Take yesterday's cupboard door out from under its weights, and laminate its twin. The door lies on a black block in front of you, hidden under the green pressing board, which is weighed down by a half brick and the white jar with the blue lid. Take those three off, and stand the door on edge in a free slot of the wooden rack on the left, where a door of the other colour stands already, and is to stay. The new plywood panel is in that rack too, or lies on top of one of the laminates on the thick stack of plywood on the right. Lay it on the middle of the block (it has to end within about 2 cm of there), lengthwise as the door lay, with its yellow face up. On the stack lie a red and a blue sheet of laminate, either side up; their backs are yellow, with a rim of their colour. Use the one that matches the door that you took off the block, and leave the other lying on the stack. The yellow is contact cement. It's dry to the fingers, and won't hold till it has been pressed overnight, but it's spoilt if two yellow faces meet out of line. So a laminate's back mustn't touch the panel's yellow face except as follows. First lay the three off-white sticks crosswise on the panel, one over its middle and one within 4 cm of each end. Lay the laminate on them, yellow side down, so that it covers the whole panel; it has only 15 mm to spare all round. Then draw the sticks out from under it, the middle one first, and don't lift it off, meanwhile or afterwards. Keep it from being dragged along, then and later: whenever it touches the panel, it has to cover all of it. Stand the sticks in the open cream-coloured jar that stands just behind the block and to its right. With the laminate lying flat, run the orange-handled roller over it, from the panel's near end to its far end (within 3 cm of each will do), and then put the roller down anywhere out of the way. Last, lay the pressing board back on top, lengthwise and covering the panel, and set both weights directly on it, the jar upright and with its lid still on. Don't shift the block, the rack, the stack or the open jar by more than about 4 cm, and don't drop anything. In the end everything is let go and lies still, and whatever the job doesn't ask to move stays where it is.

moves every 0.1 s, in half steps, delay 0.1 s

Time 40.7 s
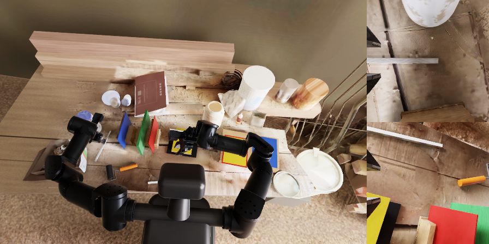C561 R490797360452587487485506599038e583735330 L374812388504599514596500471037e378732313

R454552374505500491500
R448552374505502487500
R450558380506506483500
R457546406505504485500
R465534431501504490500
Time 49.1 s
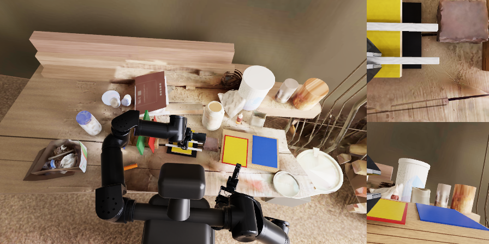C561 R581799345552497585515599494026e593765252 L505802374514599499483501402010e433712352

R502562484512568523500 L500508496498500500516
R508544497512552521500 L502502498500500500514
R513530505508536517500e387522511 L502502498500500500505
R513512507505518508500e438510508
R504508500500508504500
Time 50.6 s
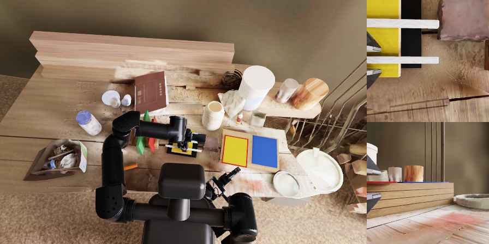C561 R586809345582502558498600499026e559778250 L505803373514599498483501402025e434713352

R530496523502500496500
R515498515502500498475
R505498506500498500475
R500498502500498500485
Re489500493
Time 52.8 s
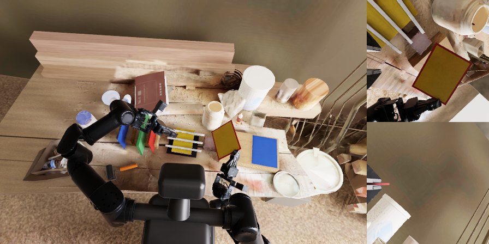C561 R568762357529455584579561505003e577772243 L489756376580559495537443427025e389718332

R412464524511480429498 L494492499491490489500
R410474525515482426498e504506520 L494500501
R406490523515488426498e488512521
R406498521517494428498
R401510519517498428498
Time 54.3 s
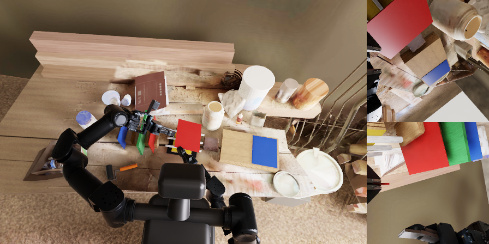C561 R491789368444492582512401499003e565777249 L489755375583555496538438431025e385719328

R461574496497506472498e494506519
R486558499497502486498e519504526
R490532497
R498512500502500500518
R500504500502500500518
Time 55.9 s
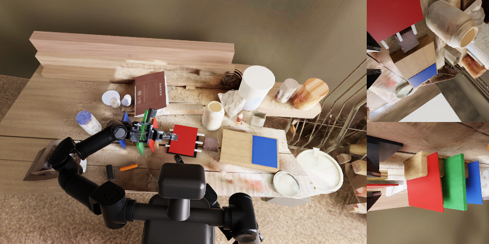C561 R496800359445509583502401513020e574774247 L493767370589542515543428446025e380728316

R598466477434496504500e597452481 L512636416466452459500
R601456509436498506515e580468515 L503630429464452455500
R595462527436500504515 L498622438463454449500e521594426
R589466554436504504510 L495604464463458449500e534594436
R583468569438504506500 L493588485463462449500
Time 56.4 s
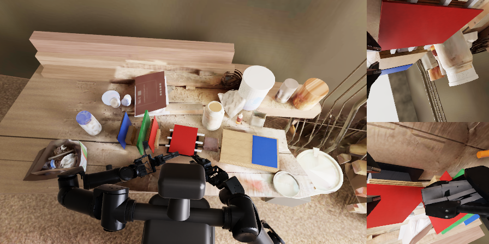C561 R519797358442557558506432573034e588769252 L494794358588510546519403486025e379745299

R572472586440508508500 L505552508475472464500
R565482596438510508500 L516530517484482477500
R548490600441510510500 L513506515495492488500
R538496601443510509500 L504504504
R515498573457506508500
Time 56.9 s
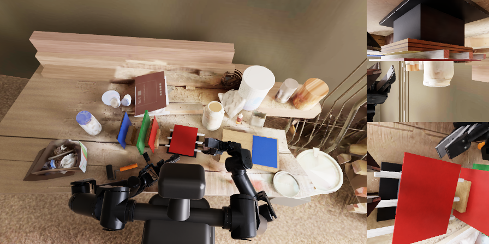C561 R533799376439577520516487598034e587771281 L496801360582501558501400500025e386757294

R501496550473504507500
R494498523486502503500
R497496508e507490513
Re510494503
hold
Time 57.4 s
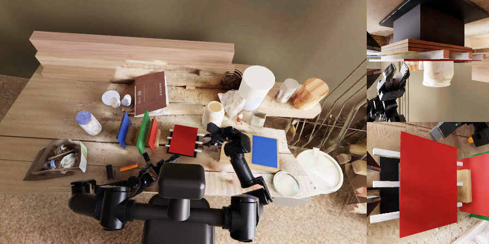C561 R534798382437577511518500598034e585768295 L496801360582501558501400500025e386757295

hold
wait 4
L511500509
L524500518
L528496521
L524496520
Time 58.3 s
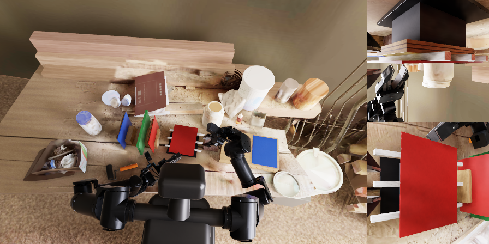C561 R534798382437577512518500598034e585768295 L499802363581501558501400500025e388759295

L513498511500500498475
L505498506500500500475
L500498502500500500485
hold
hold
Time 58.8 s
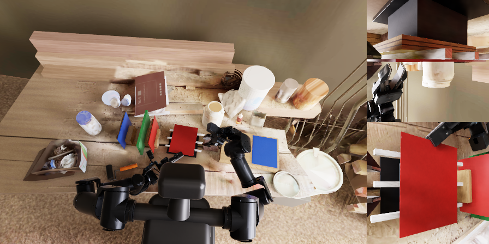C561 R534798382437577512518500598034e585768295 L501801364581501558501400500003e390760297

hold
R484520503
R469538507
R462540504
R468534503
R482518502502498502466
R492506499500498502466
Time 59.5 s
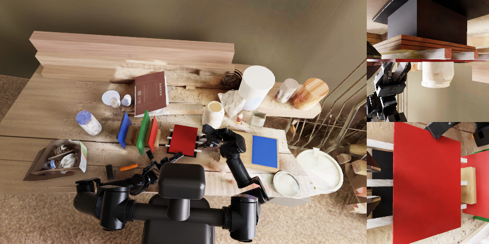C561 R528805384437577512518499598023e582769296 L501801364581501558501400500003e390760297

R498502498500500500478
R498502500500500500491
R524502496500500500491 L500500498
R551502489500500502491 L498500496498498500497
R589502486 L498500496
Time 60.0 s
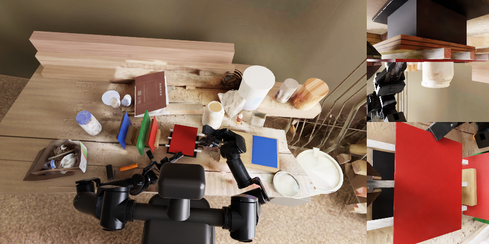C561 R532805383437577512517499599010e584769294 L501801364581501559501400500003e390760297

R609502482 L497500494
R619504481 L498502496
R621504479
R619504479e559468470
R619506479e558464474
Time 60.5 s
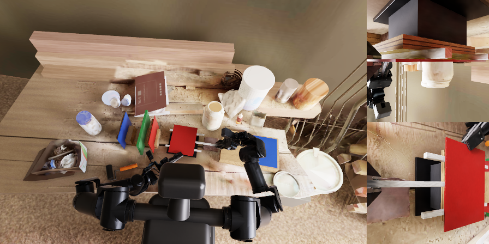C561 R559805378436576512517499599010e596764287 L500801364581501559501400501003e390760296

R599506485
R575504487
R535502493
R514502497
hold
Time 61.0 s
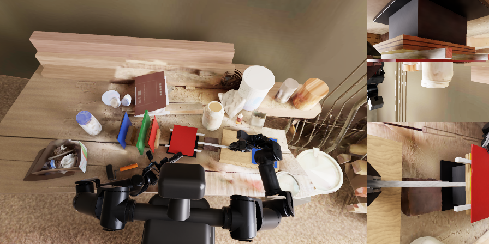C561 R574806376437577512518499598010e603760283 L500801363581501559501400501003e390760296

hold
hold
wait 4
R500470500
R500440502
R501396510509496493491
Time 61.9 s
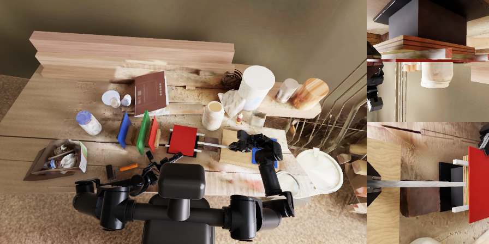C561 R574801375437576511518500598010e605757284 L500801363581501559501400501003e390760296

R500370516519492488491
R499358528530486479491e547440514
R497360536538484472491e548432522
R494366547544482460491
R487370557550482455491
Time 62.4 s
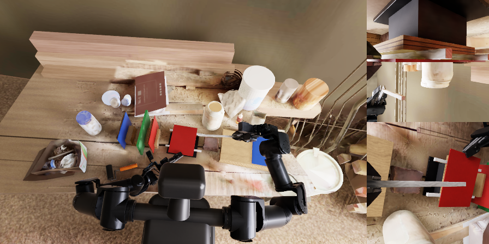C561 R574768383452584526503472596010e612746288 L500801363581501559501400501003e390760296

R476372569552484451491
R473376579553486445491
R464384588545492440491e488440589
R457390593538498436491e470438609
R447396599524504431491
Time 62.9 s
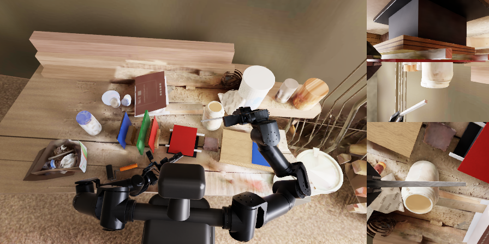C561 R569740403494582557472443578010e609733307 L500801363581501559501400501003e390760296

R440404604512508431491
R433416599494508434491
R438428588482510437491e386356615
R443442578472508438491e380322588
R458442568468508435491
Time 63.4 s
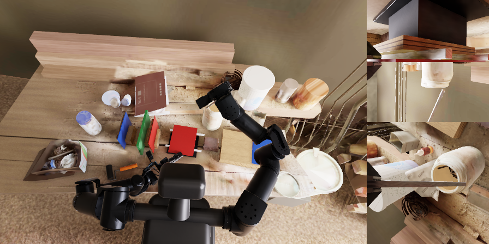C561 R556727425544578546452477585010e586712334 L500801363581501559501400501003e390760296

R476458546481504450491
R486488525491500467491
R495552509494500482491e473500507
R496592502499500494491e496520502
R500612500
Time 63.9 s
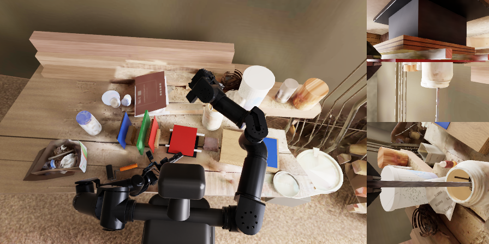C561 R552731432563568538450498587010e568699342 L500801363581501559501400501003e390760296

R502622498
R500612496
R497598494
R496568498
R500548498e490510501
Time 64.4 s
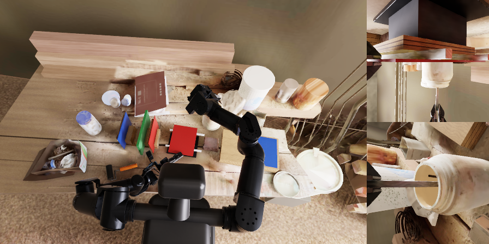C561 R553756431564568537450499587010e568709342 L500801363581501559501400501003e390760296

R498522500500500500523e492494503
R498502500502500498523
R496496500502500498518
R498496500502498498505
R498496502
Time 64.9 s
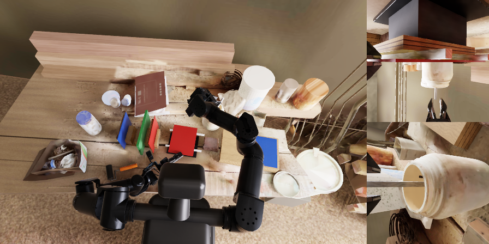C561 R553759431564568537450500587032e567709342 L500801363581501559501400501003e390760296

hold
hold
hold
R483480492
R466462481
R460466478500502516500
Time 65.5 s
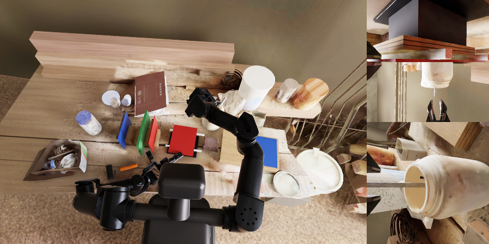C561 R550756429564567537451500587032e569709342 L500801363581501559501400501003e390760296

R466478477499506530500
R478508460499512552500
R479534446496514569500e584508476
R486560435491516575500e595528465
R492562434491518573500
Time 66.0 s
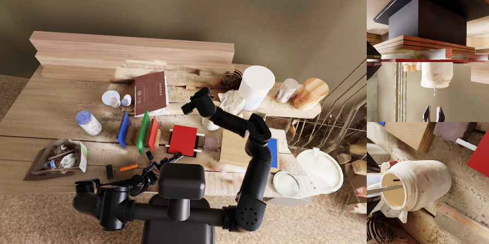C561 R543759420533589531462483591032e578710339 L500801363581501559501400501003e390760296

R494580432485520574500
R496590432481520574500
R496600434479524572500
R498604436477528571500
R496608440474530567500
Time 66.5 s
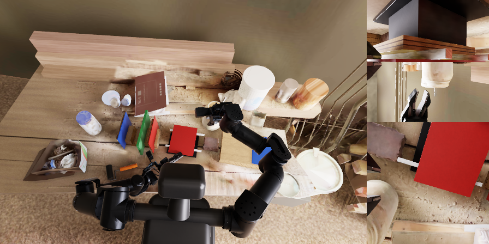C561 R539781403468593516497482598032e598729323 L500801363581501559501400501003e390760296

R497606448474530565500
R495584464478524548500
R498562478485518534500
R493526491494508519500
R497512494497502506500
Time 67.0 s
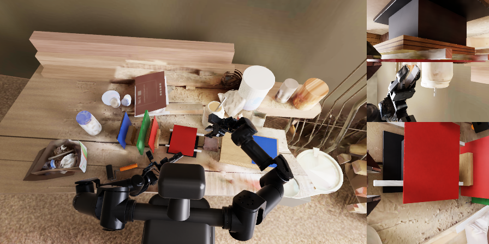C561 R538798396438577512519499598032e602743311 L500801363581501559501400501003e390760296

R494498499
R496498500
R496498500
R496498500
R496498500
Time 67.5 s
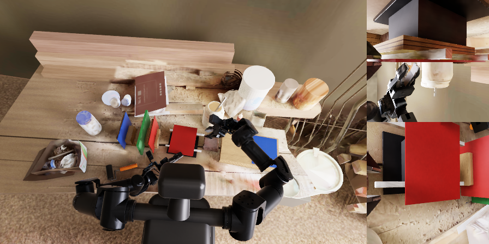C561 R537798396437577512518499598032e601744311 L500801363581501559501400501003e390760296

R496498500
R496498498
R496498498
R496498500
R496498500
R496498498
R478514502
R462532506
R460538502
R466536501
R480520502500500500468
R490508497498500500468
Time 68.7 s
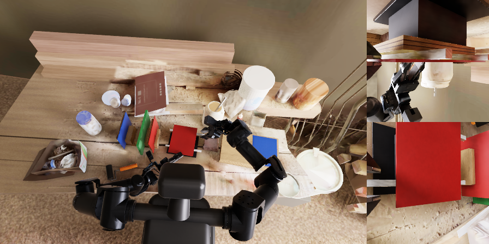C561 R530805397437577513519499598021e597747313 L500801363581501559501400501003e390760296

R498500498500500500480
R498500498500500500491
R524500494500500500491
R549500489500500500491
R585502484
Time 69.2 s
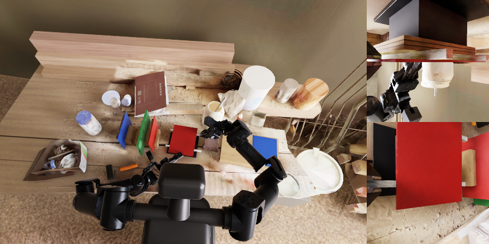C561 R535805396437576512518499598010e599746311 L500801363581501559501400501003e390760296

R605502482
R617502481
R619502481
R617504479
R617504479e525492467
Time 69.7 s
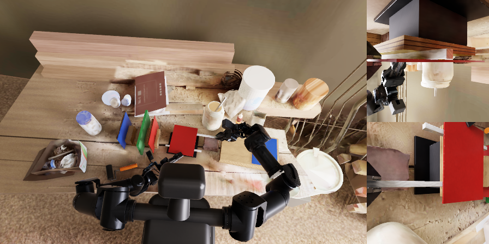C561 R561805391436576512517499598010e608742303 L500801363581501559501400501003e389760296

R593504483e516498476 L500498502494498501497
R569504489 L500496502490498503497
R535504493 L498496500490500503497
R514500499 L498494500490500501497
L498496502
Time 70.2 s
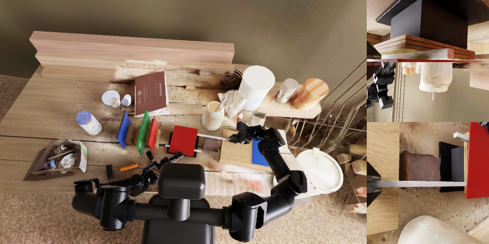C561 R575805389437577513519499598010e612741299 L500800363580506559502400508003e389759296

hold
hold
hold
R498468500
R496438502502498500491
R491396515515488489491
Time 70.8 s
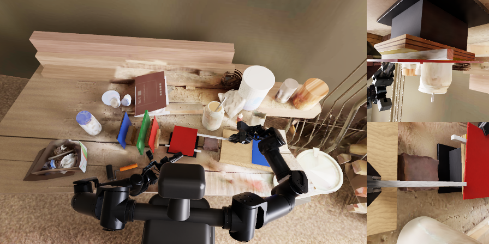C561 R575800389437577512518500598010e613738299 L500800363580507559502400509003e388758296

R486370523526478477491
R477356536537470468491
R474356543541468464491
R466360547542466460491
R463364554544466458491e484474546
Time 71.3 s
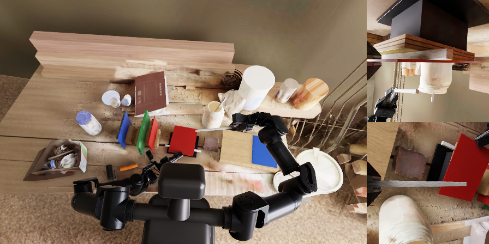C561 R571768397457587523489470595010e615728303 L500800364580507559502400509003e388758296

R453366559544468454491e473474559
R450366563545468449491
R448370567543468442491
R448376571538472438491
R447388575532474435491
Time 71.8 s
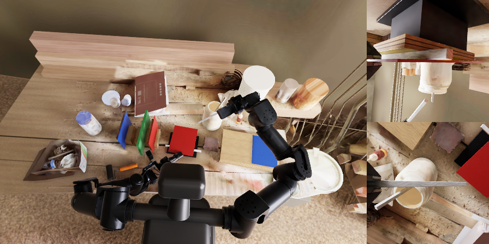C561 R562737413493588548445457571010e606719318 L500800364580507559502400509003e388758296

R451398577526476431491
R455422575517478428491
R460440570509480427491
R470476547505482443491e437438538
R481500528504484459491e467462517
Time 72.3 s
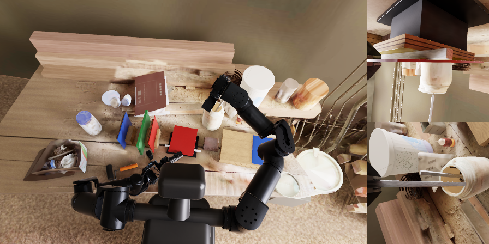C561 R552722430531573561416491553010e591706334 L500800364580507559502400509003e388758296

R497550512504492478491
R496590504501498494491
R500624498
R502632496
R499618494
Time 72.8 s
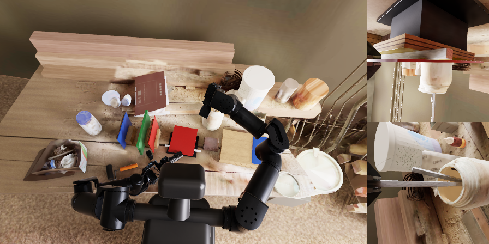C561 R552742432536568564413498550010e589710334 L500800364580507559502400509003e388758296

R501604494
R502574496
R500552496
R500524500500500500523
R500510500500500500523
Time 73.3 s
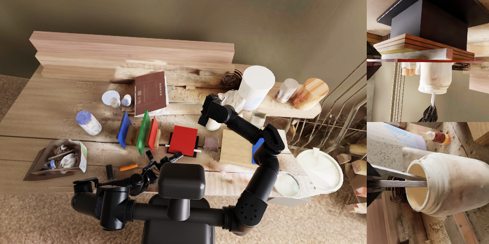C561 R552758432536569563413499550013e589718333 L500800364580507559502400509003e388758296

R498502500500500500518
R498502500500500500505
hold
hold
hold
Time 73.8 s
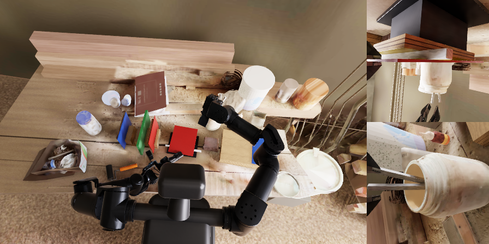C561 R552758432536569563413499550032e589718333 L500800364580507559502400509003e388758296

hold
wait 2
R491482485
R481464468
R476460456497506514500
R480468454492514527500
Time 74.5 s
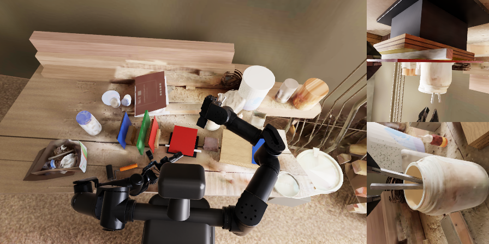C561 R548754426535571561415497552032e591719332 L500800364580507559502400509003e388758296

R482498433486524544500
R480522416481530558500
R481546405476530561500
R483558405474532561500e546542451
R483570405471534559500e543542448
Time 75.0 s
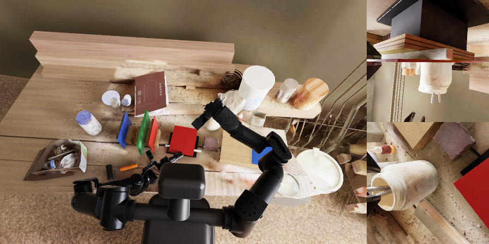C561 R542760405507591540440472575032e598727324 L500800364580507559502400509003e388758296

R487572407471534557500
R483578407471534557500
R483584409469534555500
R482588411465536554500
R482590415465538554500
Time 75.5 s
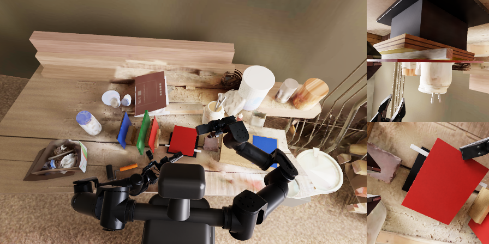C561 R537780383467592519483475595032e605740308 L500800364580507559502400509003e388758296

R479588424467538551500
R481588429467538549500
R484566453473530537500
R487548473480520526500
R491520491491510513500
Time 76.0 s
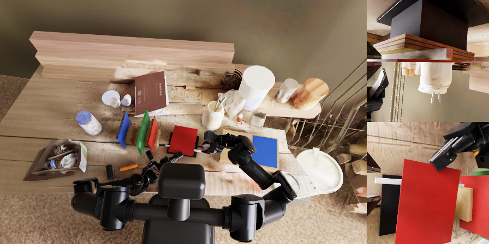C561 R531797370438578511516498599032e605754292 L500800364580507559502400509003e388758296

R500506496
hold
R500496502
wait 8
R486518501
R470536505502500502500
R466542501
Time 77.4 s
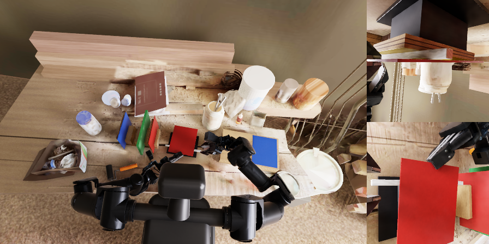C561 R528801370437577513518498598032e603757291 L500800364580507559502400509003e388758296

R472538499
R484520498500500500468
R492508497500498500468
R498502498500498500480
R498504498500500500491
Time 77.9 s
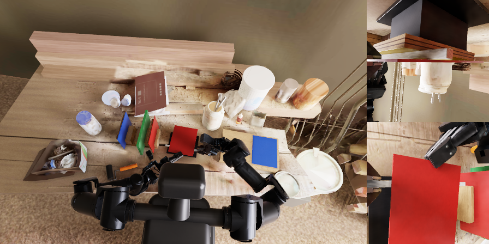C561 R525805370437576512518499598010e601759290 L500800364580507559502400509003e388758296

R526504494500500500491
R551504489498500500491
R589504484
R609504482
R621506481
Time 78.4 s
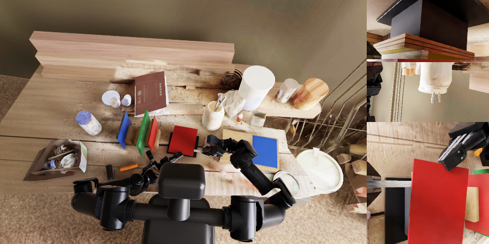C561 R539804368436576512517499599010e607754285 L500800364580507559502400509003e388758296

R621508479
R620508477
R620508477
R599508481 L500508500506500499497
R575508483 L500516500512500499497
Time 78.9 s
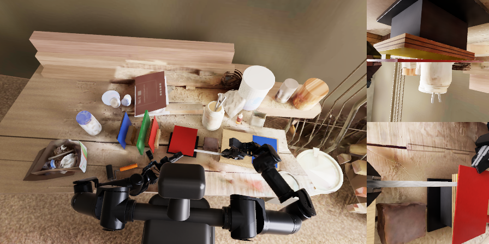C561 R566805364436576512518499598010e617744275 L500801364580506559502400507003e389759296

R537506488 L502518496512500499497
R516504495 L502518496510500497497
L502510496504500498517
L502504496500500500517
L502500496500500500514
